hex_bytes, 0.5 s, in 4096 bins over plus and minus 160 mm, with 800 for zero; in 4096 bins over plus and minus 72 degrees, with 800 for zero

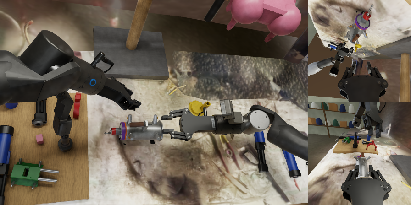R 212 606 262, -98 16 -6, -8 -12 99, 31. L 100 533 289, 69 69 20, -50 26 83, 33. Camera 707, 25 85 46, 96 -28 0

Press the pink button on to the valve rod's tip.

7BA8138888438F18978EC8AF9EC6116F364755E8B2
